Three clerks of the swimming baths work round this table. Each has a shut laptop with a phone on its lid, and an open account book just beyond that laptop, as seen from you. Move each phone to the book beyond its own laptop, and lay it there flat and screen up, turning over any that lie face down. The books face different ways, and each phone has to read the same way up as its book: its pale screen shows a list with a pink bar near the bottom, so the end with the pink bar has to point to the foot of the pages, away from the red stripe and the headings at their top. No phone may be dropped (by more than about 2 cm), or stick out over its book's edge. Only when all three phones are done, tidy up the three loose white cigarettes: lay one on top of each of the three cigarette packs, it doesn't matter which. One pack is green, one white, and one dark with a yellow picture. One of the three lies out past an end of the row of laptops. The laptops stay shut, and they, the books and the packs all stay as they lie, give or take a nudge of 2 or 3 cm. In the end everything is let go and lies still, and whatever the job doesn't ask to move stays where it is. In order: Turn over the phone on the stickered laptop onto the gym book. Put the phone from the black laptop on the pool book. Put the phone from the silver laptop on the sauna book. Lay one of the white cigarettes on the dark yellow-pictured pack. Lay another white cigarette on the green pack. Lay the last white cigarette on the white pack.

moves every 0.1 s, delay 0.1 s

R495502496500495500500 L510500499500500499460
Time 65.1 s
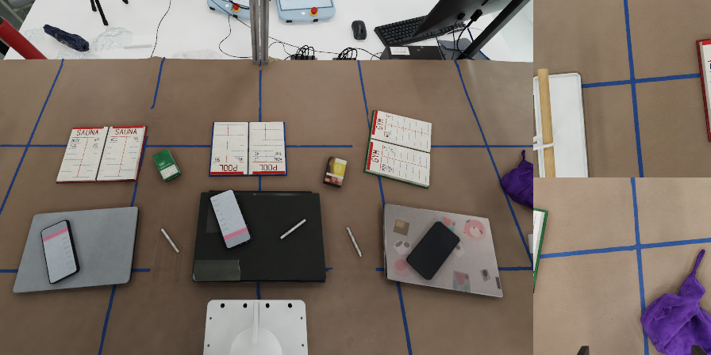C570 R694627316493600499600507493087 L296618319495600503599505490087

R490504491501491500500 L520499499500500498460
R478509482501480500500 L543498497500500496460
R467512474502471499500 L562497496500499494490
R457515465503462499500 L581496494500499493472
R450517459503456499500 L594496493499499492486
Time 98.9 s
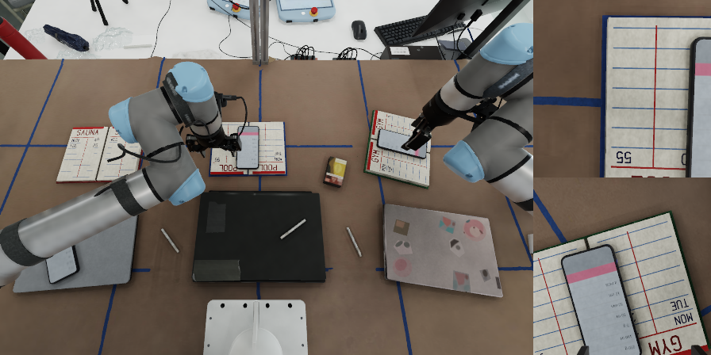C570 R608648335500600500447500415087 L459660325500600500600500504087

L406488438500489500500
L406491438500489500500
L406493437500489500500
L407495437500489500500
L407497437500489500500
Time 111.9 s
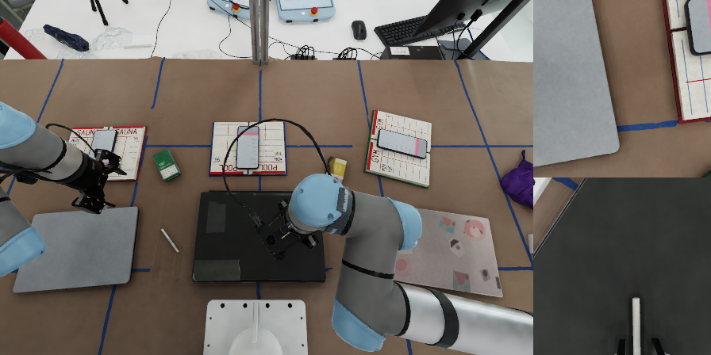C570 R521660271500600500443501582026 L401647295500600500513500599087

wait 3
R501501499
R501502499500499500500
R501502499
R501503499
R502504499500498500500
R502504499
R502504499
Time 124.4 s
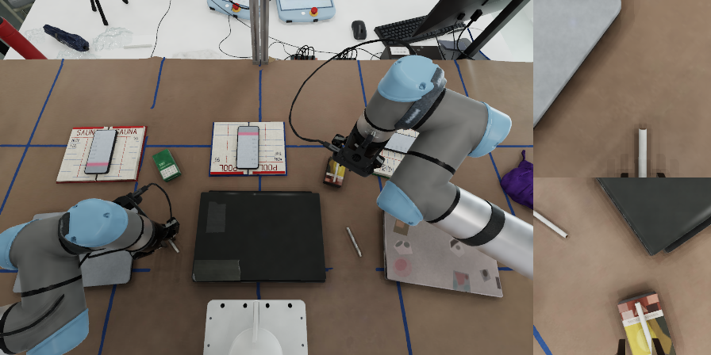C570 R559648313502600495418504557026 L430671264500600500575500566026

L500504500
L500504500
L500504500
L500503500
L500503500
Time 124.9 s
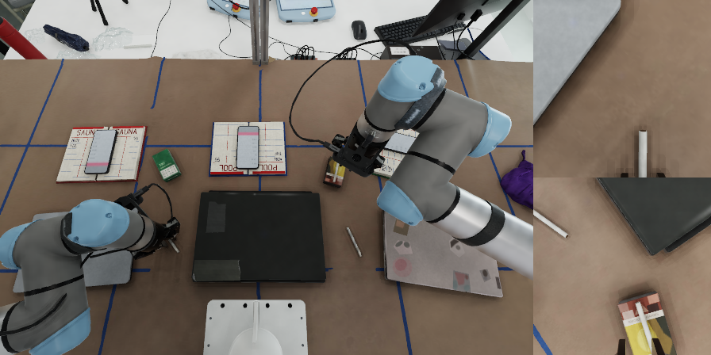C570 R559648313502600495418504557026 L430672264500600500575500566026

L500503500
L500503499
L500502499
L500502499
L500500500
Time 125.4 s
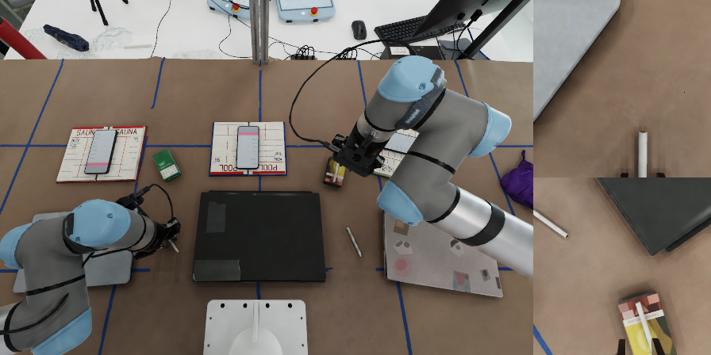C570 R559648313502600495418504557026 L430673264500600500575500566026

hold
L500499500
L499498500
L499497500
L499497500
L499497500
L499498500
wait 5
L500501500500500500474
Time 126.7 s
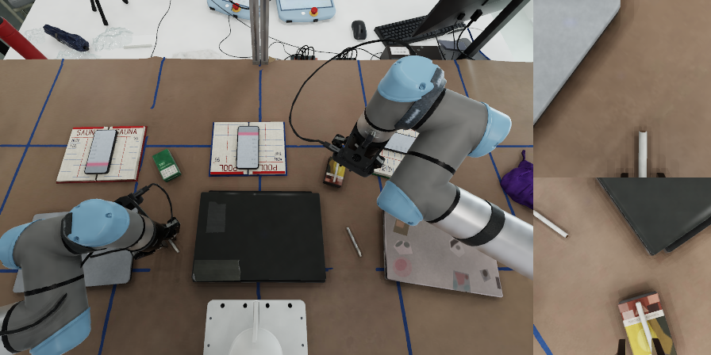C570 R559648313502600495418504557026 L430672264500600500575500566026

L500501500500500500474
L500501500500500500474
hold
L499491504500500500489
L498481508
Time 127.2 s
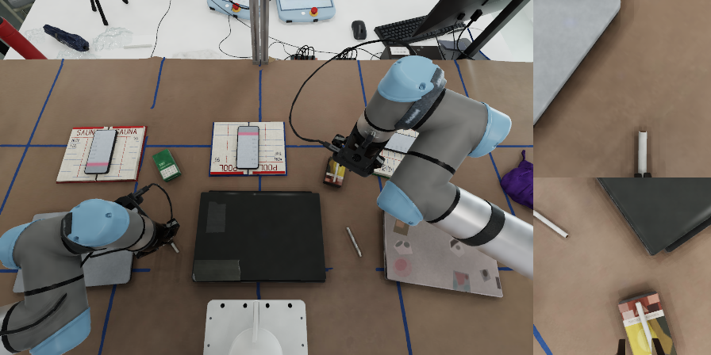C570 R559648313502600495418504557026 L429672264500600500575500566004

L494468527
L491458546500502500500
L487459569500504500496
L484461587500506500496
L481470600500508500496
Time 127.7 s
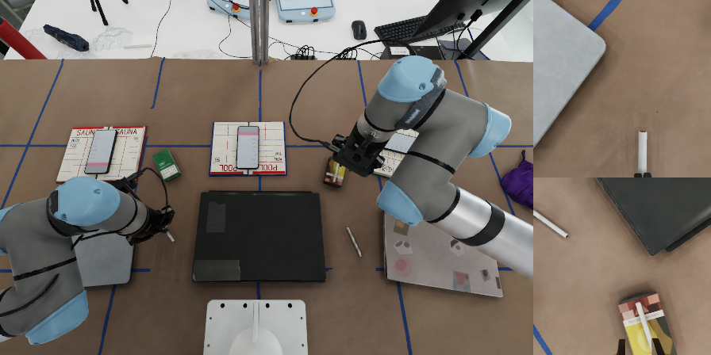C570 R559648313502600495418504557026 L427662277500600500577500564004

L479478607500510500496
L478489612500511500496
L478497613500511500496
L480508603500510500496
L483516591501509499496
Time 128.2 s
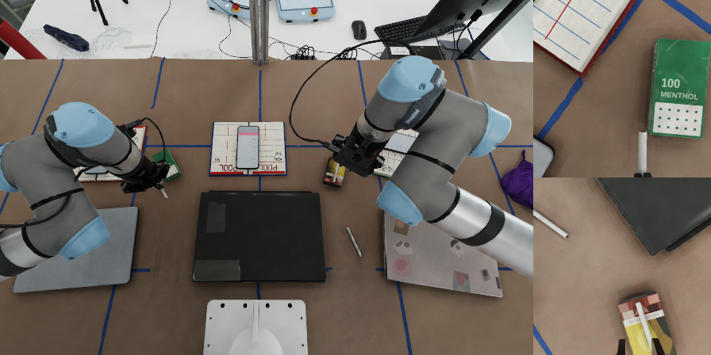C570 R559648313502600495418504557026 L421659309500600499583501556004

L487520566501507499496
L491521545501506500496
L495516526500504500496
L498510514
L499505507
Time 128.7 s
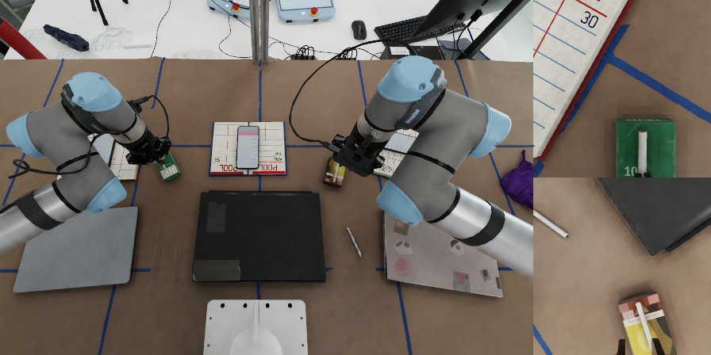C570 R559648313502600495418504557026 L418664325500600500586500550004

L500502504
L501500502
hold
hold
hold
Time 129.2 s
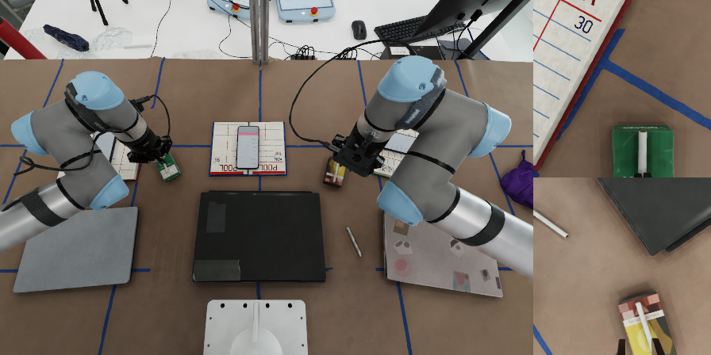C570 R559648313502600495418504557026 L418665326500600500587500550004

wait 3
L499501500500499500496
L499502500500498500496
L499503500500497500496
L499504500500497500496
L500505500
L500505499
L500504499
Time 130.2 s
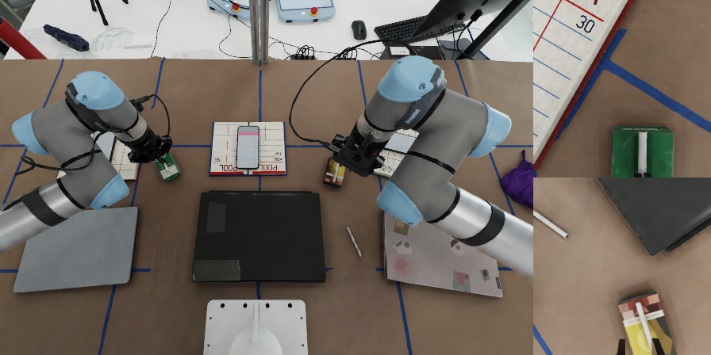C570 R559648313502600495418504557026 L418665326500600500585500552004

L501503499
L501503499
L500502499
hold
hold
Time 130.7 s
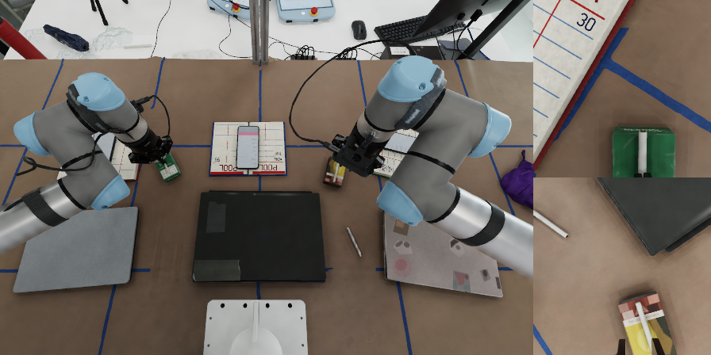C570 R559648313502600495418504557026 L418666326500600500585500552004

hold
hold
R501502494499507500500 L500500500500500500540
R502504488498513499500 L500500500500500500540
R504508474495528496500 L499490499500500500540
R507511461493541494500 L498481498500500500540
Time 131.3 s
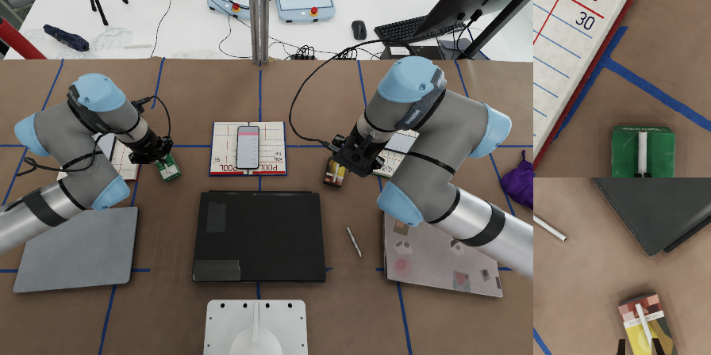C570 R559648311502600494422505562026 L418666326500600500585500552017

R510513449492554491500 L490465487500500500540
R511514441491563489500 L482452477500499500540
R512514435492569486500 L471448461500499500540
R512514433492572484500 L461447447500499500540
R513515431493573481500 L453453436500500500530
